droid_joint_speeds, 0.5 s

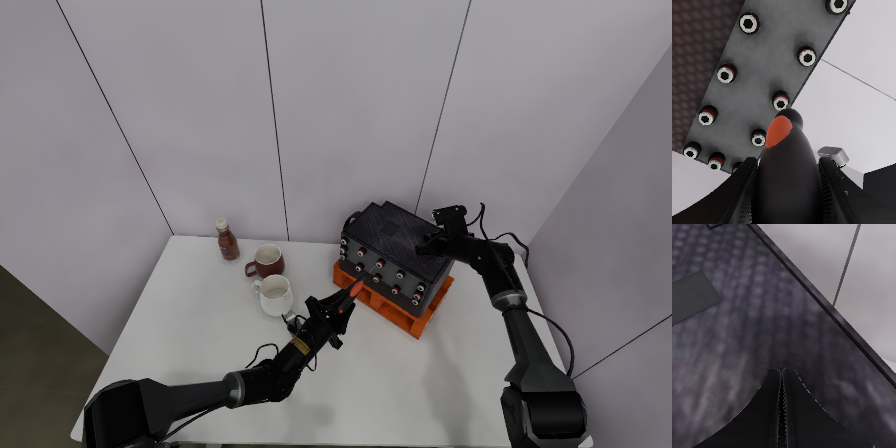R joints 5 99 -98 17 45 -24, 492 -209 265, 71 30 -64, 39 -92 -1, 0. L joints -53 87 -42 -23 -49 -101, 318 -9 238, 80 -60 7, 25 42 87, 32. Camera -66 8 901, 68 2 -74, 6 -100 3

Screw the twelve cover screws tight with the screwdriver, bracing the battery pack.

[0.00, 0.00, 0.00, 0.00, 0.01, 0.00, 1.00, -0.04, 0.05, -0.08, -0.13, 0.02, -0.08, 1.00]
